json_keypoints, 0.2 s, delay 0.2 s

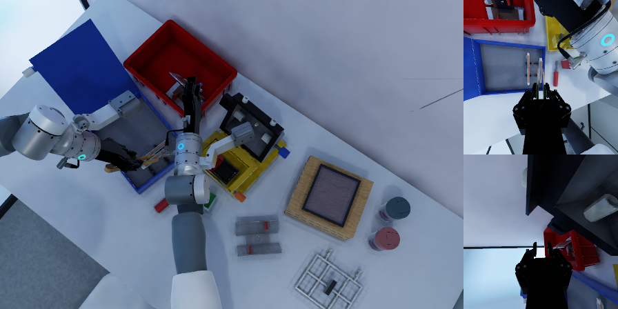R 679 186 144, 79 59 -17, -3 -24 -97, 27. L 464 190 120, 31 -28 -91, -21 -95 22, 23. Camera 383 -143 1030, 23 17 -96, 60 -80 0
{"right": {"points": [584.3, 115.8, 163.8, 679.9, 192.0, 166.7, 678.6, 180.7, 120.7]}, "left": {"points": [426.9, 223.7, 229.4, 459.6, 169.9, 125.0, 468.4, 210.5, 115.6]}}

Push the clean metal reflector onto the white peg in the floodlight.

{"right": {"points": [565.7, 99.1, 188.2, 661.3, 175.5, 191.3, 660.1, 163.7, 144.4]}, "left": {"points": [426.5, 223.7, 230.1, 461.4, 180.5, 123.3, 465.6, 199.6, 118.8]}}
